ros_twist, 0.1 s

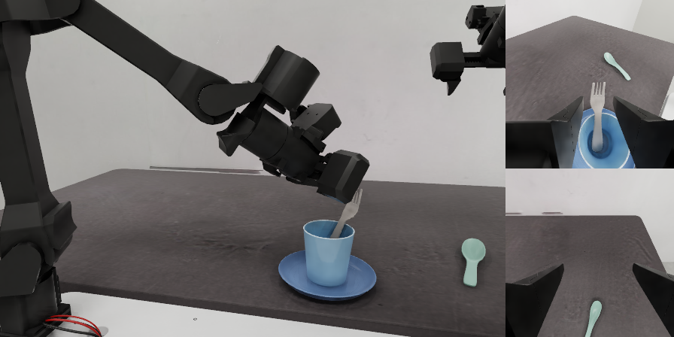R 358 -310 294, 78 0 -63, 0 -100 0, 86. L 202 -75 148, 54 -64 -54, -77 -64 -1, 36. Camera -333 -52 289, 96 20 -21, 20 -98 0

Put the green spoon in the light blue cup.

right_twist: {linear: {x: 0.000, y: 0.000, z: 0.000}, angular: {x: 0.00, y: 0.00, z: 0.00}}
right_gripper: {position: 0.086}
left_twist: {linear: {x: -0.015, y: 0.011, z: 0.034}, angular: {x: 0.03, y: -0.03, z: -0.02}}
left_gripper: {position: 0.044}
